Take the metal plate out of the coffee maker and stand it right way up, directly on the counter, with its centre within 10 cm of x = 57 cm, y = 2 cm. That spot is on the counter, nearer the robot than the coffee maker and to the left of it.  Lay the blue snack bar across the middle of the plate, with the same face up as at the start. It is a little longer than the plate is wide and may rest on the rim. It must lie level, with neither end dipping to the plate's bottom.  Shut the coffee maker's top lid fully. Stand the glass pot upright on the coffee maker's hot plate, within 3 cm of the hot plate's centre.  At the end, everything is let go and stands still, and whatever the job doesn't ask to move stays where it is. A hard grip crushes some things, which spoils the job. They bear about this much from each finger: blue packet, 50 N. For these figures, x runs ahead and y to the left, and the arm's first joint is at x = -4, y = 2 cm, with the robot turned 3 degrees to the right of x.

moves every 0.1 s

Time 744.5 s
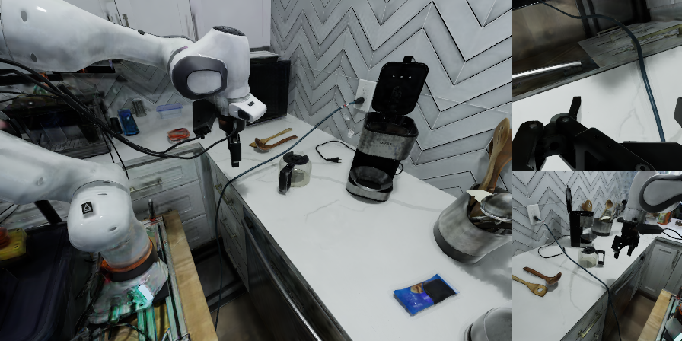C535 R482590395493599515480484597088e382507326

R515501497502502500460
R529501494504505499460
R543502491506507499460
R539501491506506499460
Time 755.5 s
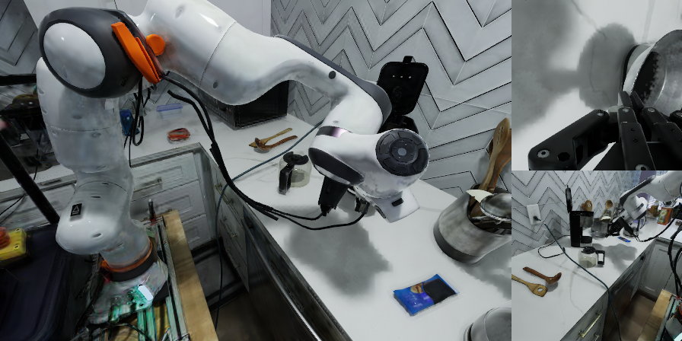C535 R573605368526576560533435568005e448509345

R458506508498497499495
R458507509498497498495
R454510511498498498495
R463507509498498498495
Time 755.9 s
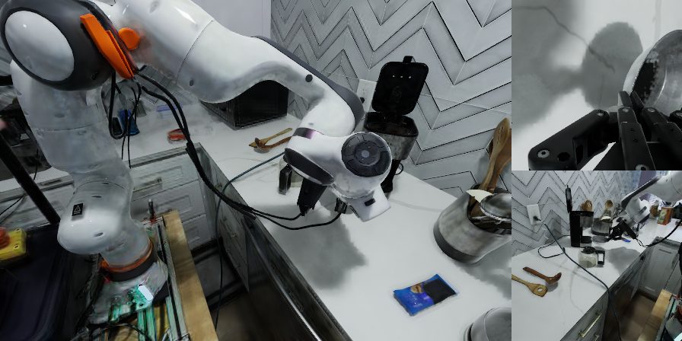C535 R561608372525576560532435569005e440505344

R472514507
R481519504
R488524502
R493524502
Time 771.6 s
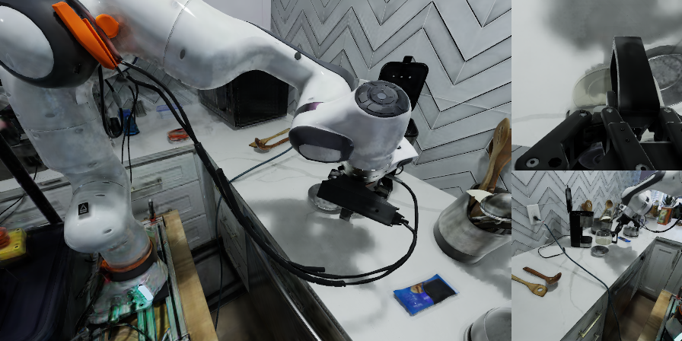C535 R566600358525589538419498558029e437504343

R531494494
R530494495
R529494495500500497490
R528494495
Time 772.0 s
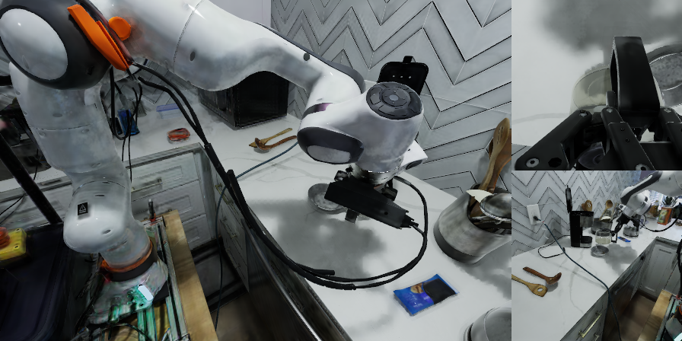C535 R569600357525589538419497558029e440505344

R525494496
R523494497
R520494499500500497490
R519493499500500497490
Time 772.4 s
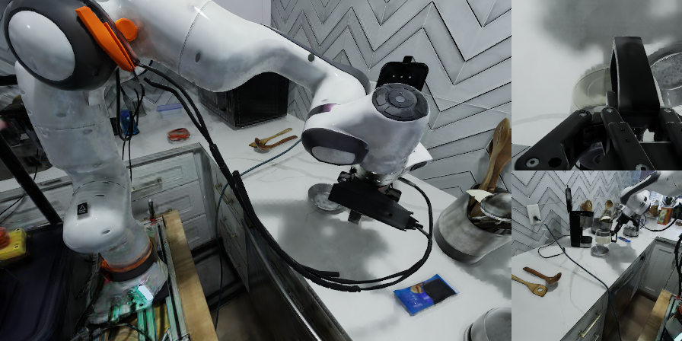C535 R571600357525589538419497559029e442506344

R518493499500500497490
R518493499500500497490
R516494499
R511497499
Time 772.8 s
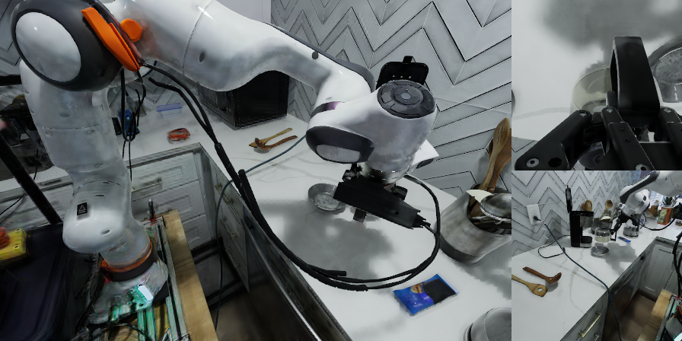C535 R574598356527588538419499559029e443507345

R506499500
hold
hold
R498500500
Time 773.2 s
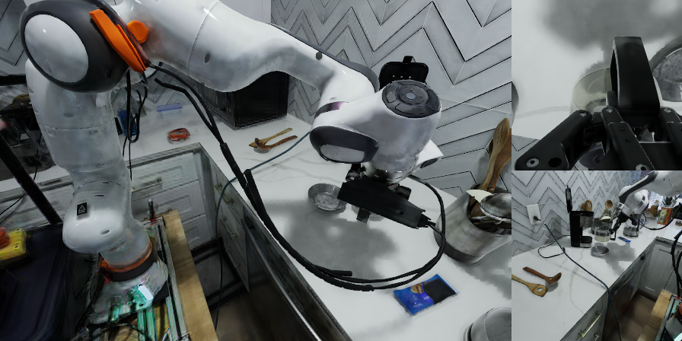C535 R576599356527588538419499559029e445507346

R498499500
R498499500
R498499501
R498499501
R498499501
R498499501
R498499501
R504499514
R511499528
R512499529
R518500535
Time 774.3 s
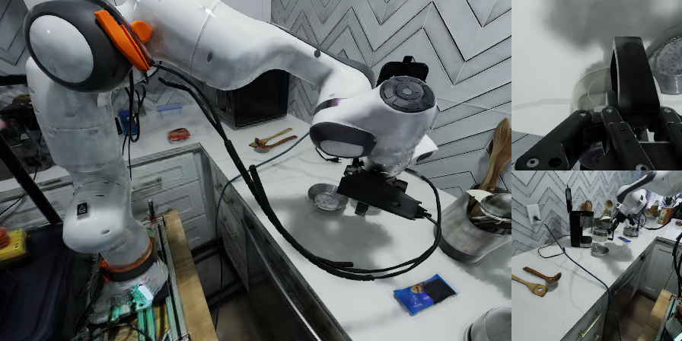C535 R576598362526588540418499557029e445508346

R523503537
R523505530499503500490
R525506531499503500490
R526506529498504500490
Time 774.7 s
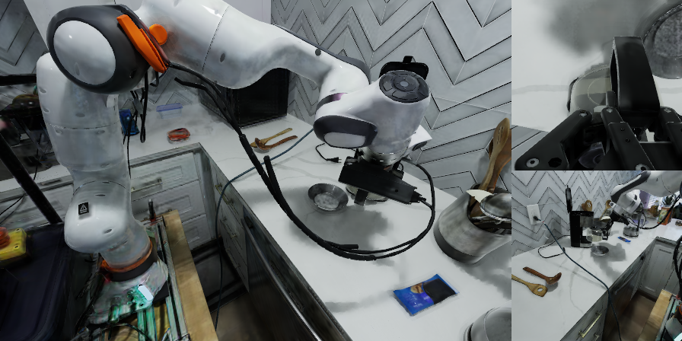C535 R580597372525588540417499555029e448509349

R526505527498504500490
R523504521498504500490
R521505518498504500490
R519505515498504500490
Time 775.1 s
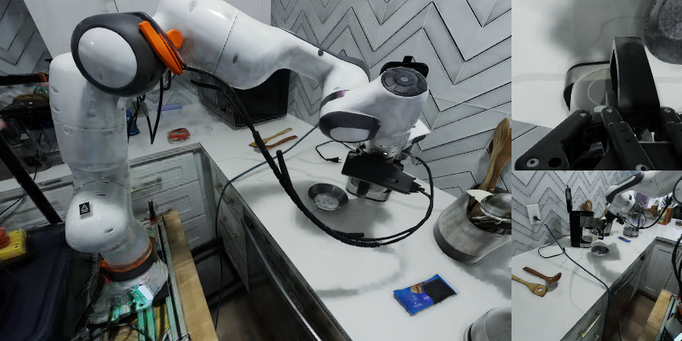C535 R584598379525588540417498556029e451511352

R517505513498504500490
R515505512498504500490
R514505511498504500490
R513506510498504500490
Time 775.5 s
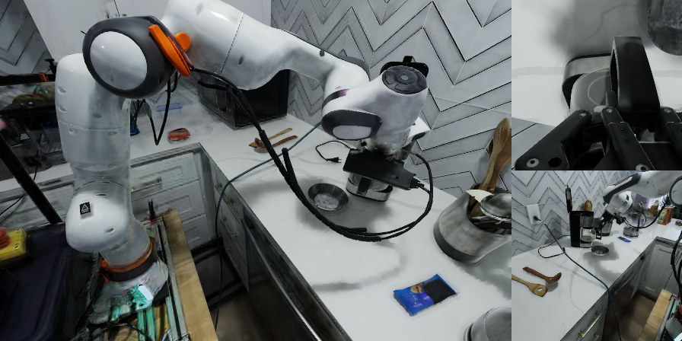C535 R586598382525588540417498556029e453512353

R513508509498504500490
R513509509498504499490
R512510507498504499490
R511508505498504499490
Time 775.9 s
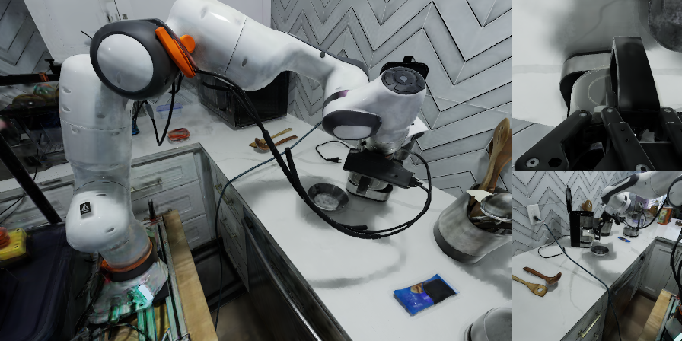C535 R587599384525588540417498556029e454513354

R511506504499504499490
R511505502499504499490
R510504502499504499490
R510504502499504499490
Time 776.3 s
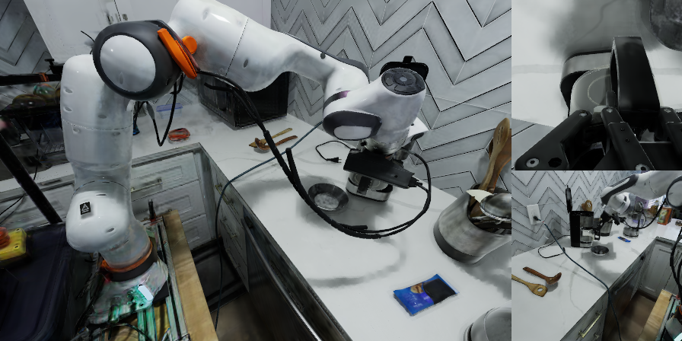C535 R587599385526588540418498557029e455514354

R509504502499503499490
R506504502
R503503501
R501502500
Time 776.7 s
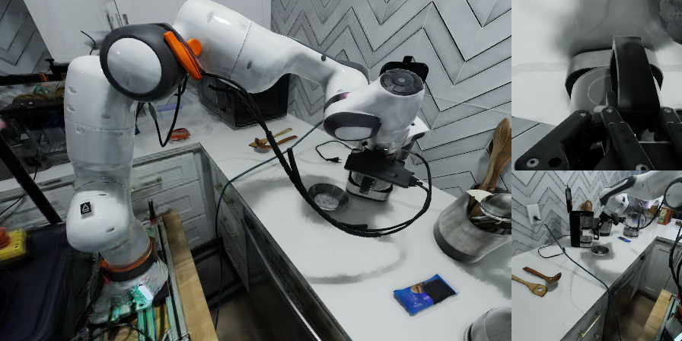C535 R590600386527588539419499558029e456515355

R499502499
R498502498
R498502498
R498502498
R498502498
R498502498
R498502498
R498502498
R498502498
R498502498499500501522
R498502498499500501522
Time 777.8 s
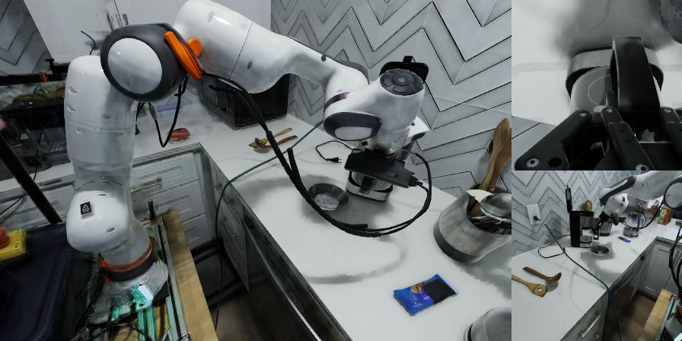C535 R590600386527588539419500558033e456515355

R498502498499500501522
R498502499499500501513
R498502499
R498502500
